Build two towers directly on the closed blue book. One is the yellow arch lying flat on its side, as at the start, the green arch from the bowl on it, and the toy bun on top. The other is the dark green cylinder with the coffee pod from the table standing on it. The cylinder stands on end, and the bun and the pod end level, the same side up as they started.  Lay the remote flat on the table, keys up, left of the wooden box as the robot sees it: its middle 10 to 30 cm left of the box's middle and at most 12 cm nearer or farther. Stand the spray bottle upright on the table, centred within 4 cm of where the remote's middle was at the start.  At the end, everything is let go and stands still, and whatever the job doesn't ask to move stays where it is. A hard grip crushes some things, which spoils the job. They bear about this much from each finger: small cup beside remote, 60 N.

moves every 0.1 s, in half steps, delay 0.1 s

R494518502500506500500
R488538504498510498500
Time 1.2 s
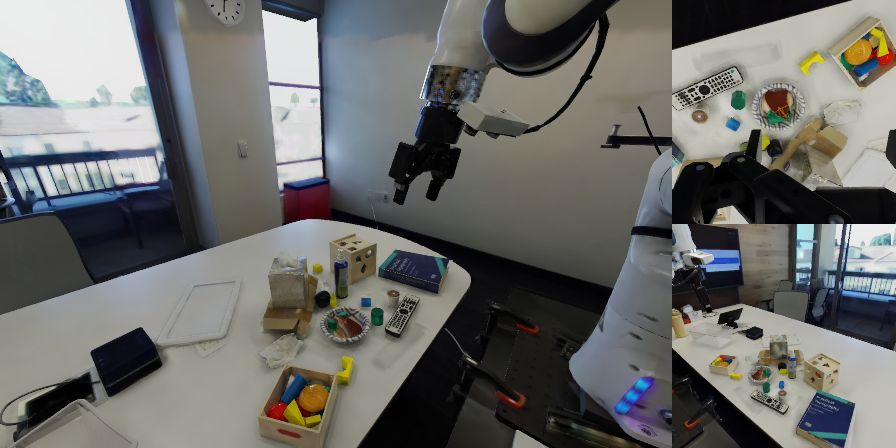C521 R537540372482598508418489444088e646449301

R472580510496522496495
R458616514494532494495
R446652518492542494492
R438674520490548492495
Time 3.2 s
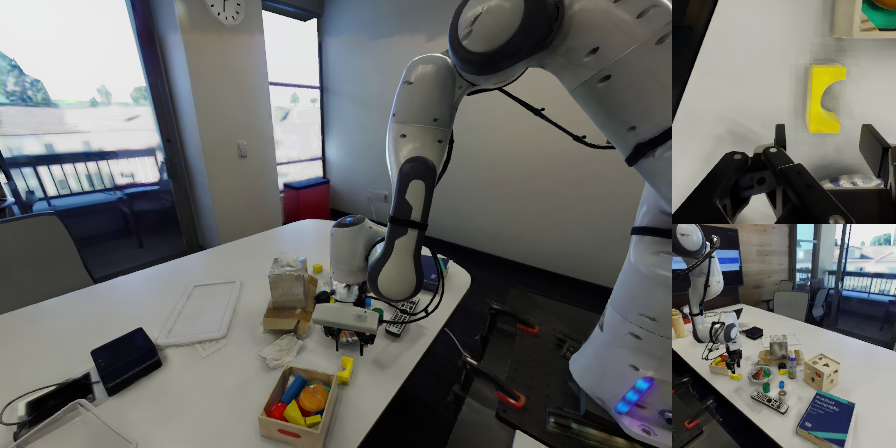C521 R508641380500600498404501526056e560477367

R488536512
R488518512
R490506510
R492500510
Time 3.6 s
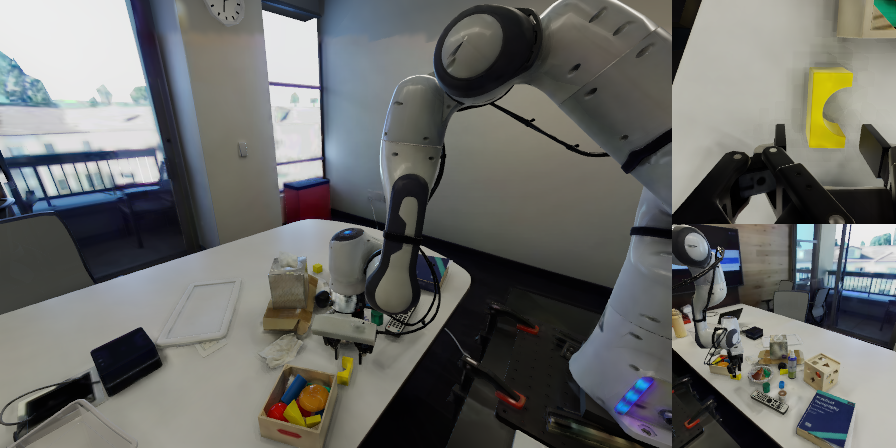C521 R507646381500600498404501526056e557482368

R494498508
R496500508
R496500506
hold
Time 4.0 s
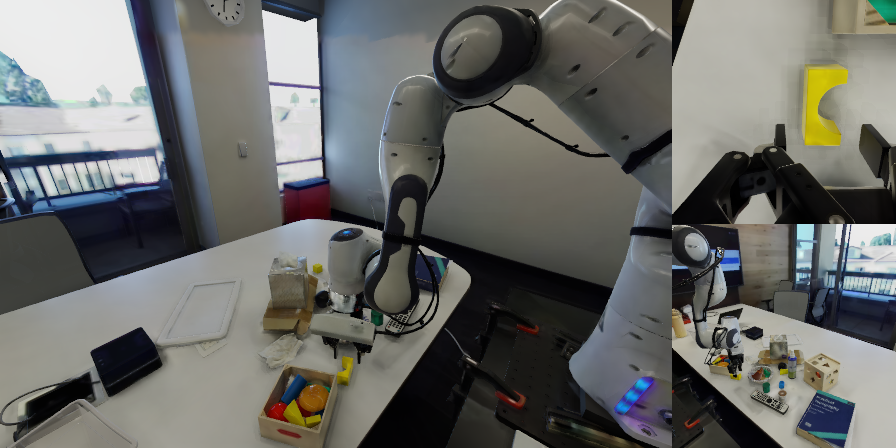C521 R506646381500600499404500527056e557482368

hold
hold
hold
hold
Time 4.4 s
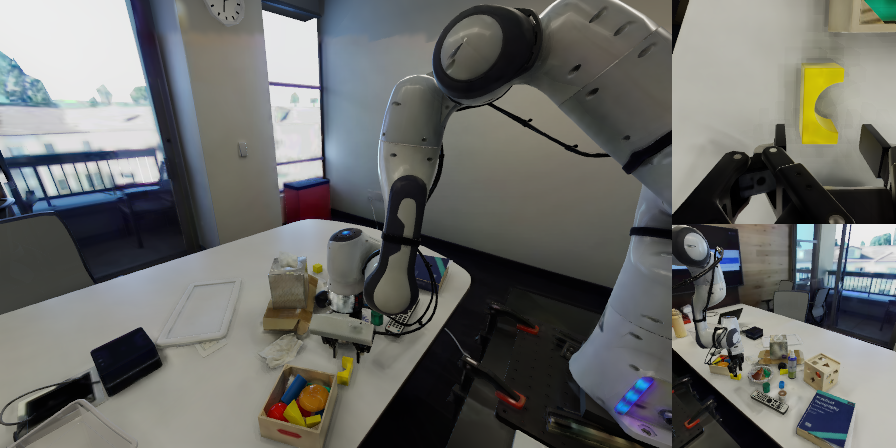C521 R506646382500600500404500528056e556483367

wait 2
R500518502
R498538506
R498546506
R498550506
R496536504502498500460
R494522504502498500460
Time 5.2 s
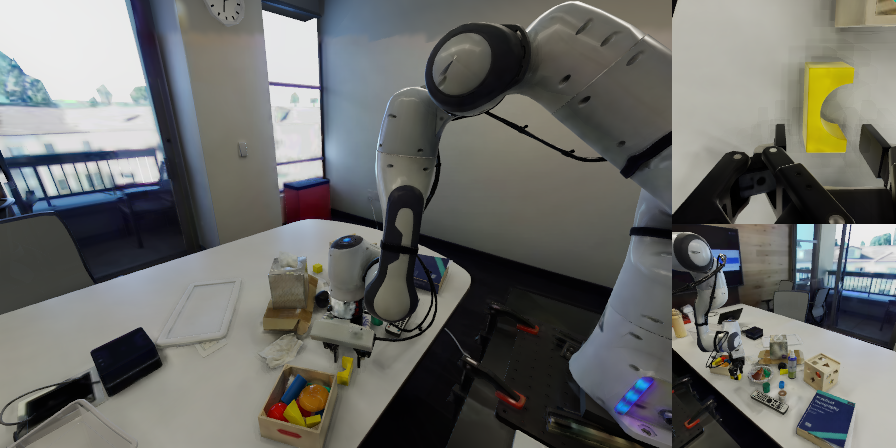C521 R507651382500600499404500528054e554487368

R494508502502498500460
R494502502500498500460
R498498502500500500466
R500498502500500500471
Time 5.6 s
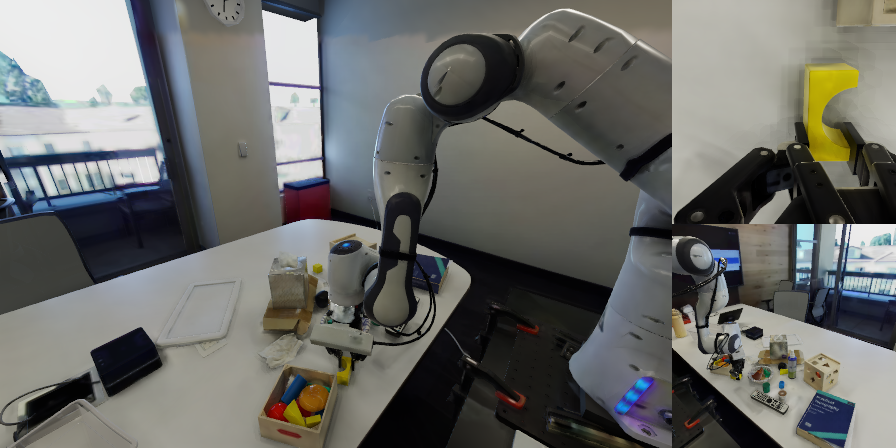C521 R506653383500600500404500528029e553489368

R508478498500500500471
R514460494500500500471
R524418504
R536376514
R572368550
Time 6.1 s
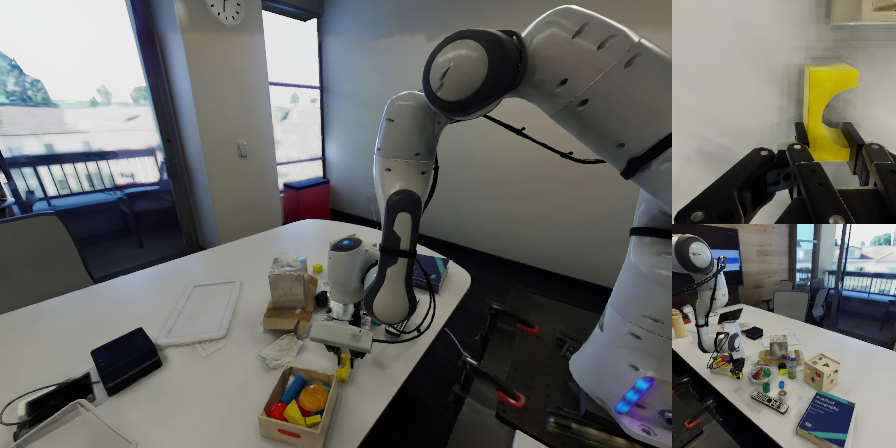C521 R505650383499600501404499528029e555486368

R606372578498500494490
R636402599496500492490
R650430609496500492490
R650452607494498494490
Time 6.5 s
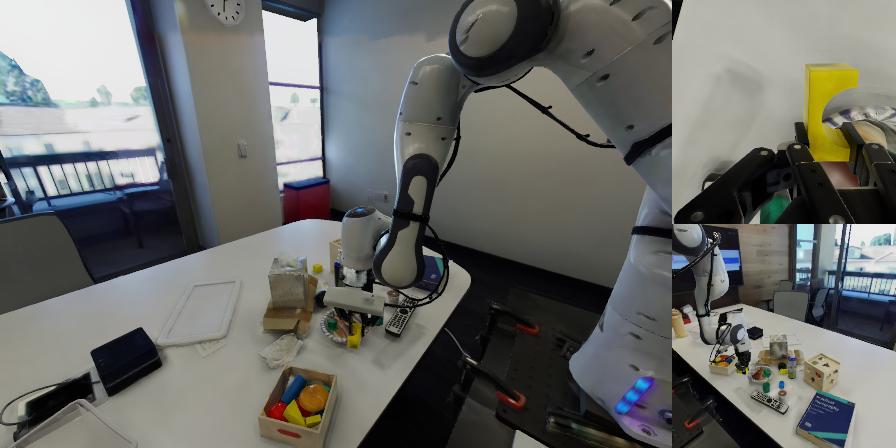C521 R519635401500600503405499531029e567474372

R646462603494496494490
R642466603494496494490
R636464605496496496490
R628462608496496496490
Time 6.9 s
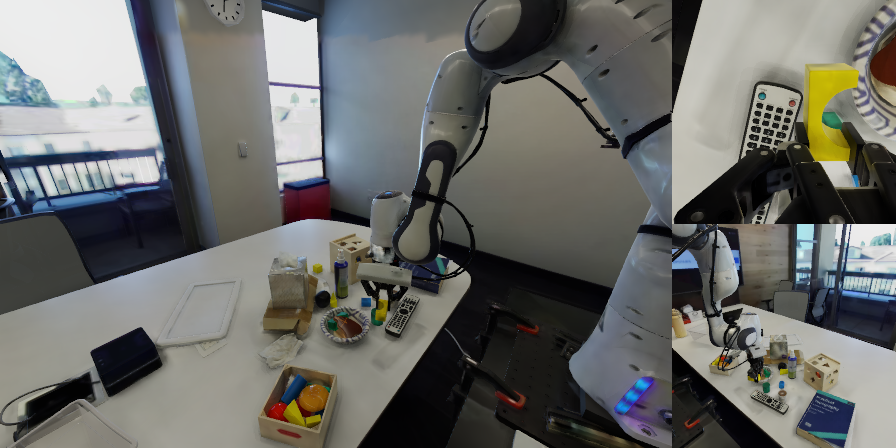C521 R537633418501600503405500532029e579471380

R622462612496498496490
R614462620496498496490
R604464628494498496490
R596468634494498496490
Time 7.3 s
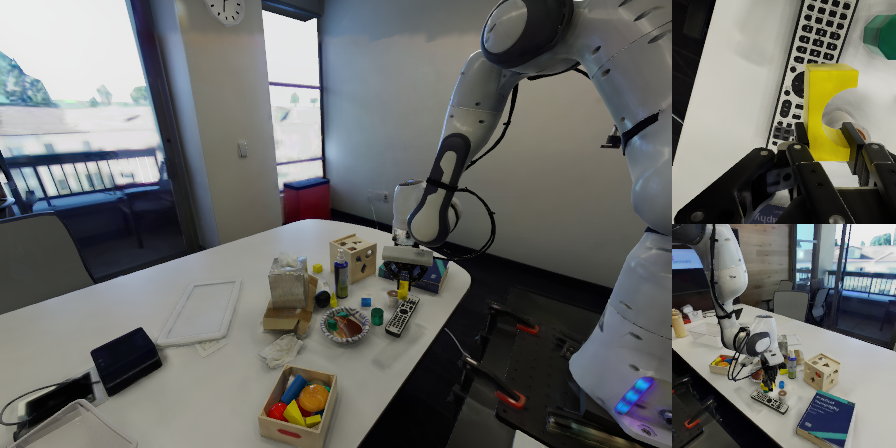C521 R559629440504600504406502533029e592470386

R591470638494498498490
R581478642494498500490
R575486646492498500490
R571492650492498500490
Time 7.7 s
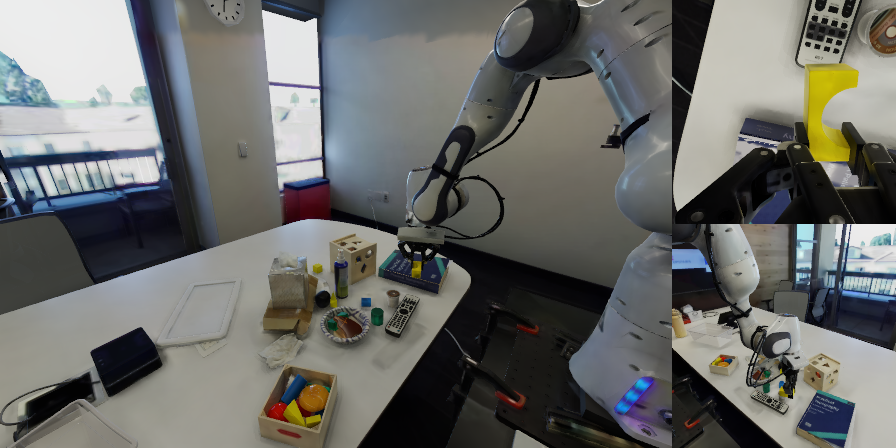C521 R572624459506600505406504534029e600471390

R567494654492498502490
R561496654492500502490
R559498652492500504490
R549506636492498504490
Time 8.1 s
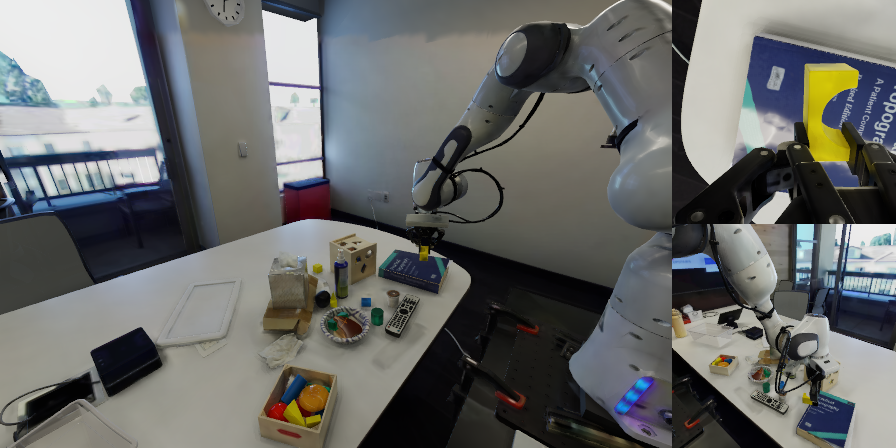C521 R587621485509599505407507536029e606479397

R540516622492498506490
R524538592492498506490
R514558568492498508490
R502574540492498508490
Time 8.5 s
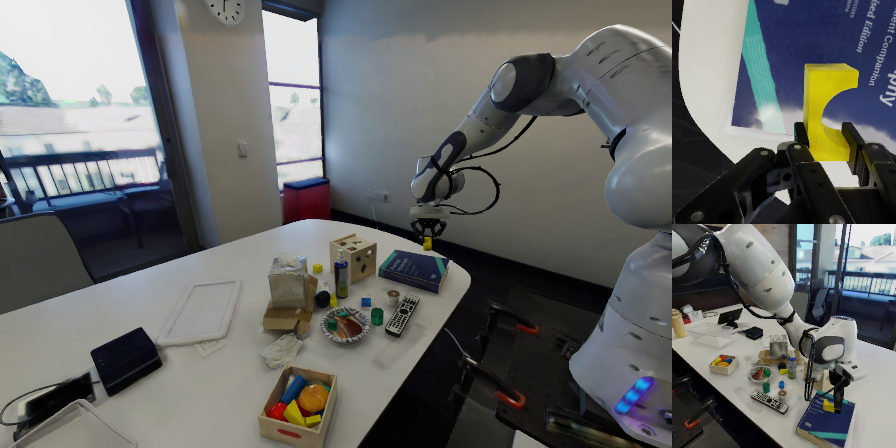C521 R594623501510599505407508537029e609490403

R496582522492496508490
R492572510492496508490
R492556506494496506490
R492532506494498506490
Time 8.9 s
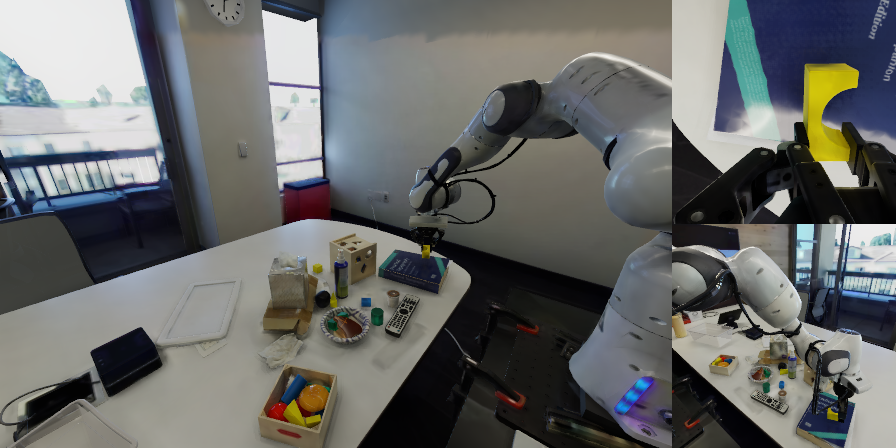C521 R594634503510599503407508536029e609500406

R492512504496498506490
R492502504496496506490
R492498500496496506490
R492498498496496506490
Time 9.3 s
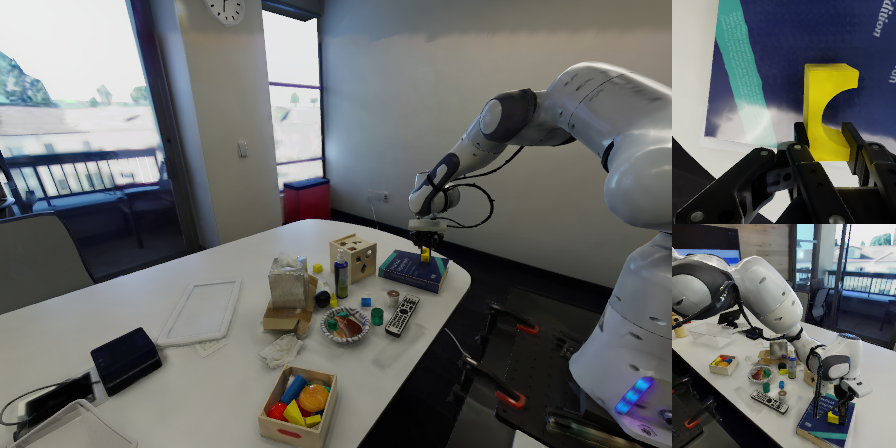C521 R594636504510599503407508536029e609503407

R492500496494496506490
R494500494494498506490
R496500496496498504490
R498500496
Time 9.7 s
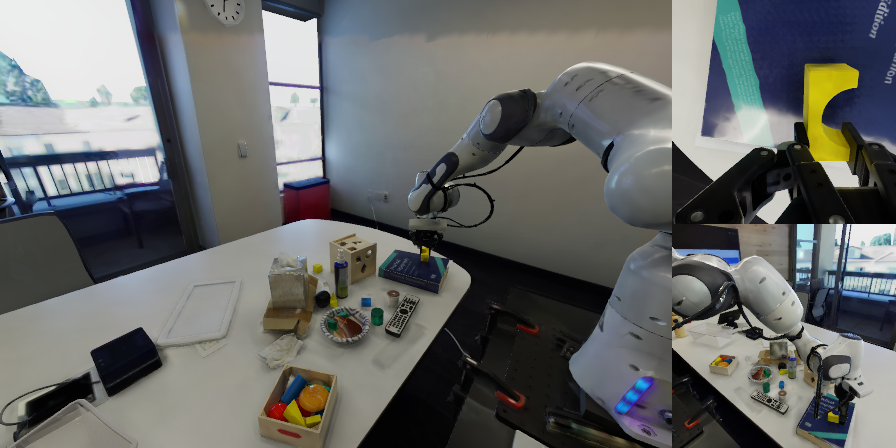C521 R594635504508600502407506535029e609503407

hold
hold
hold
hold
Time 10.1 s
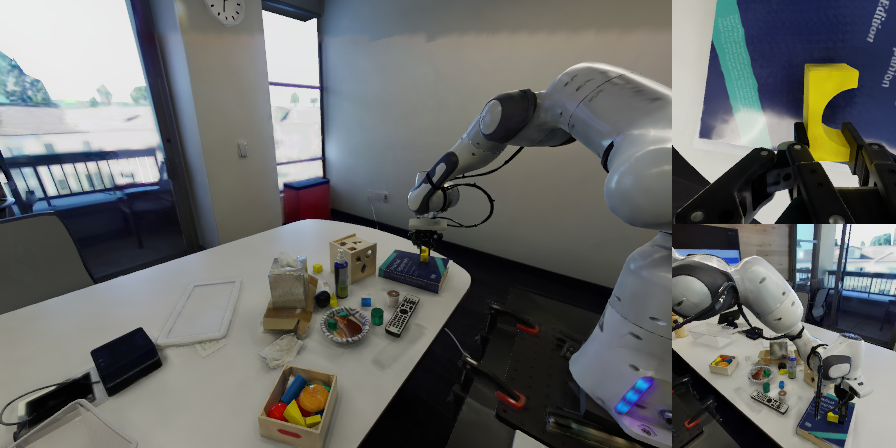C521 R593636504507600501406506535029e609503407

hold
hold
hold
hold
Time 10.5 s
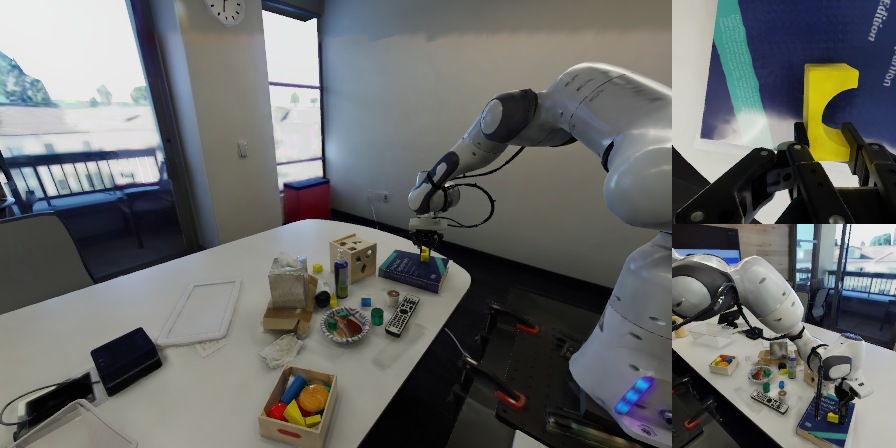C521 R593636504507600501406506535029e609503407

hold
R500508502
R500514504
R500520504
R500524506
R500526508
R500526508
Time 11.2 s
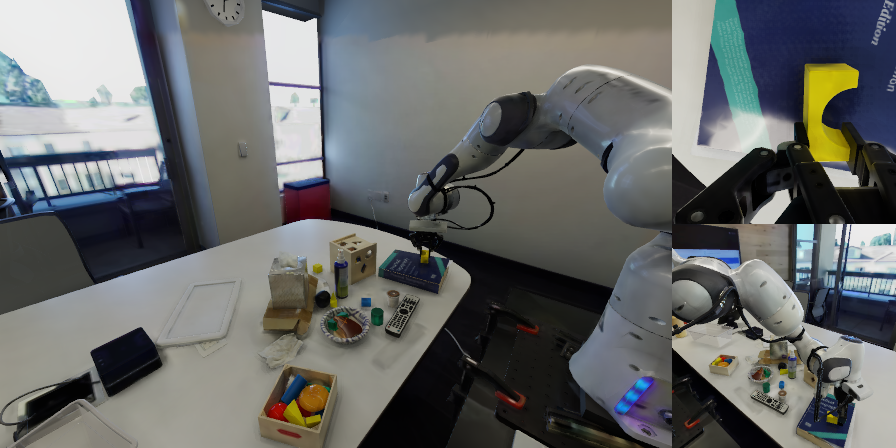C521 R593638503507600501406506535029e609505407

R500518510
R500514508
R500512506502500500526
R500508504500500500526
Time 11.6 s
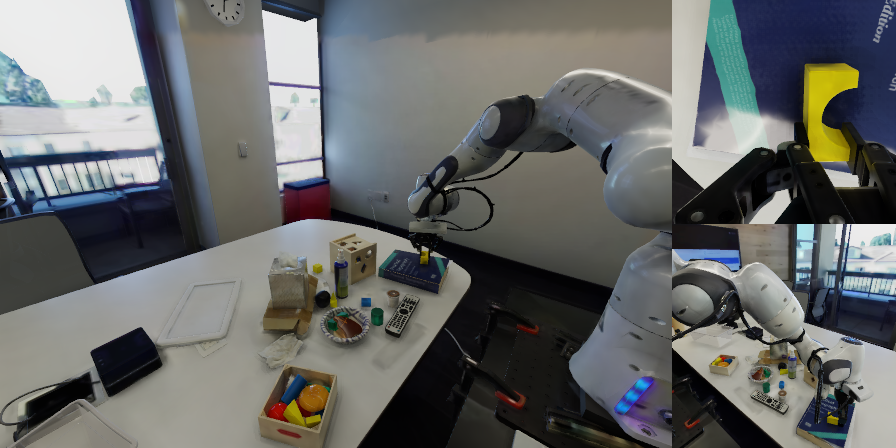C521 R593639504506600501406506535029e609506407

R500504502500500500526
R500500502502500500518
R500476494502500500509
R500456486
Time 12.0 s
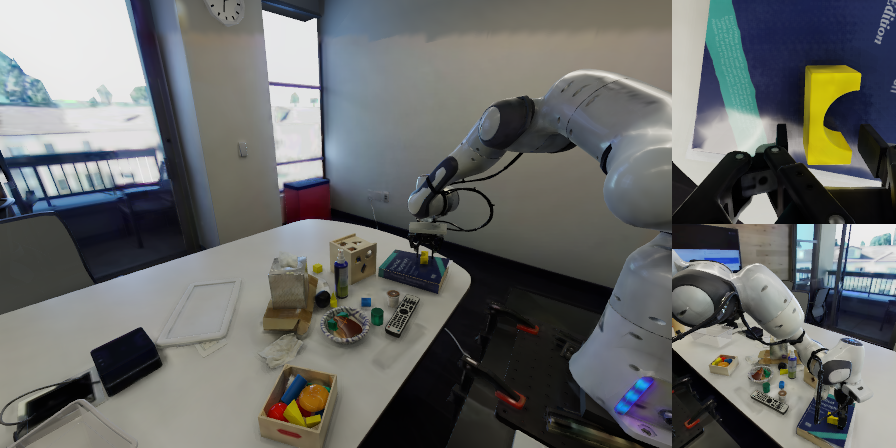C521 R593640504506600501406506535055e609506407

R486416476502498500500
R474378464500496500500
R436392426498480500500
R404420390496464498500
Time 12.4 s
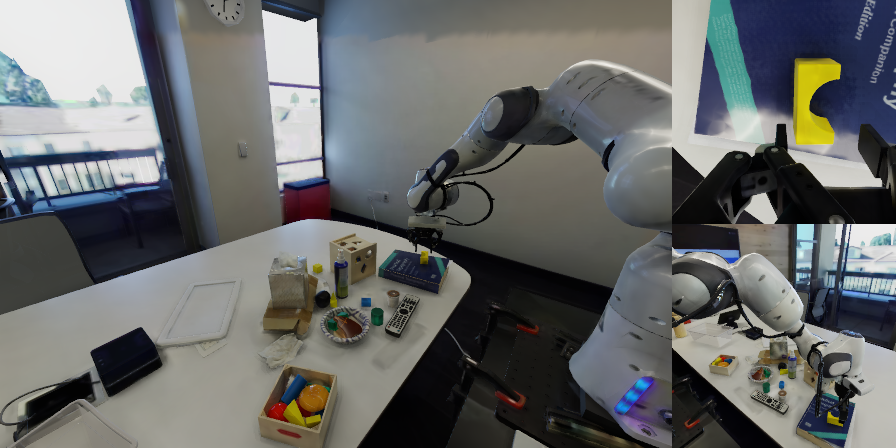C521 R589629504505600503405504532054e608499405

R381462360496454498505
R373492350498450498505
R377506352500448498506
R383510356502448498500
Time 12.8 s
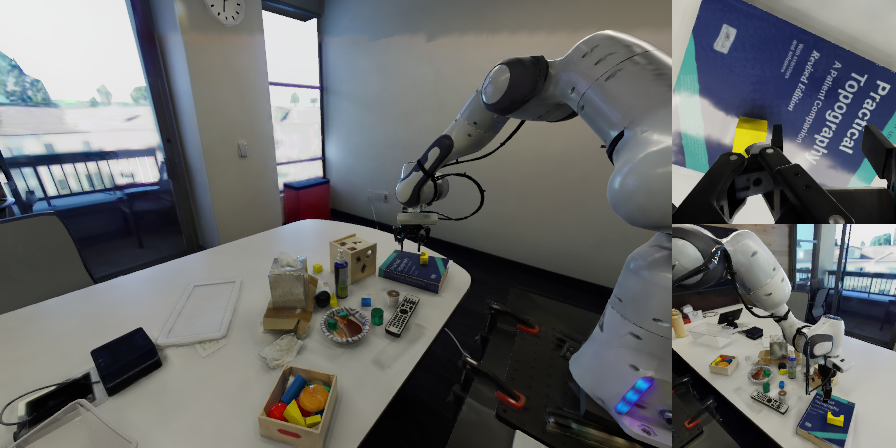C521 R571626488503600500401503513060e603489401

R387506360502448498500
R387502360504448500500
R385500362504448500505
R385498364504448500505
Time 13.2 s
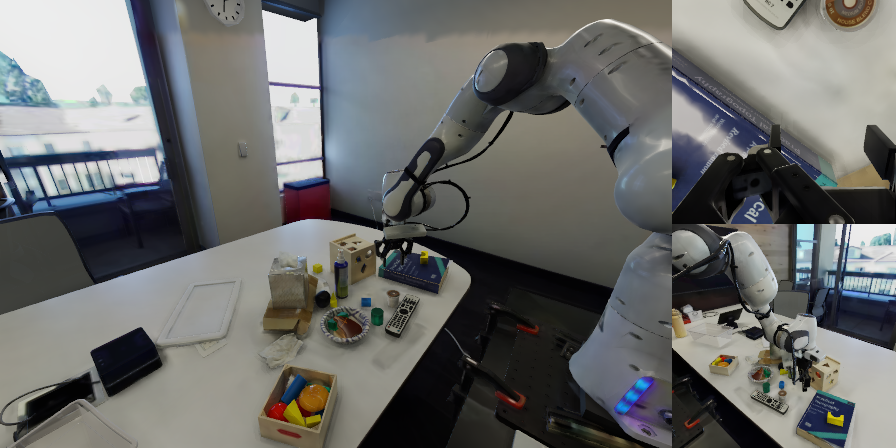C521 R550630469503600499401502487063e595485398

R386500366504448500506
R386500368504448502500
R384502370504448502500
R384502372504448502500
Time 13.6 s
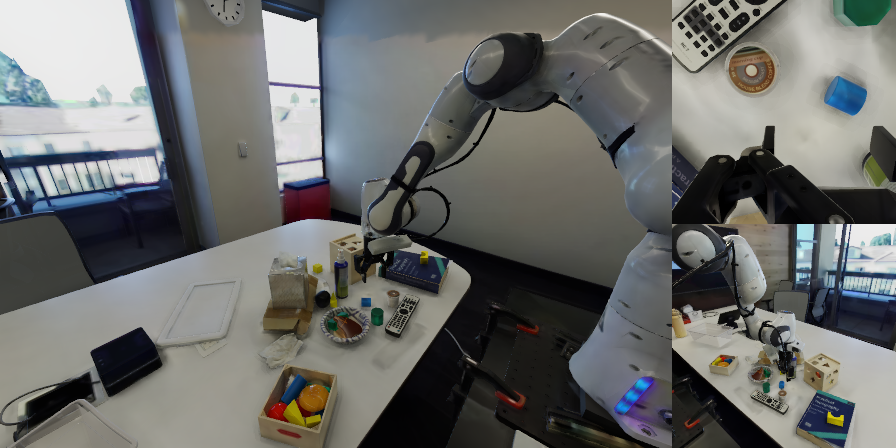C521 R530633449502600498407501462069e586483393

R386504376504448502500
R386508382504450504500
R400516398504454504506
R412524412504458504506
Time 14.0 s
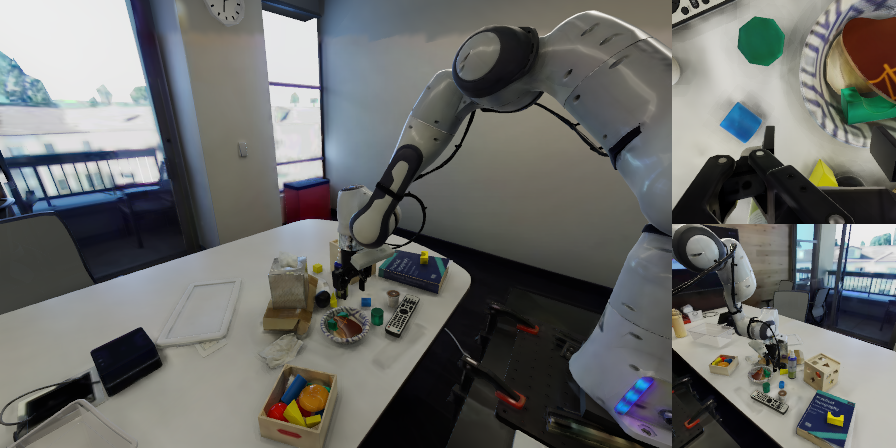C521 R509634427501600498422500438071e576484388

R444548446504472504500
R464566474504484504500
R482568498506492504500
R492564512506494502500
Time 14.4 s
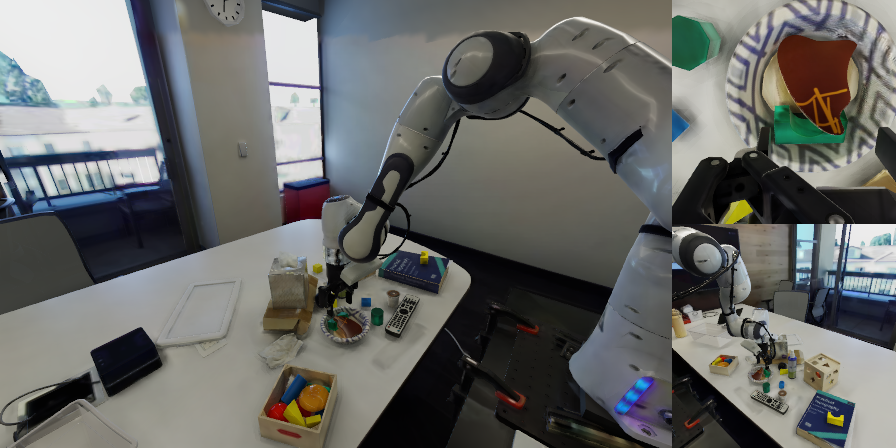C521 R502639418501600497429498430076e571487386

R496544518508496502500
R494524518508496502500
R492510516508496502500
R492504514508496502500
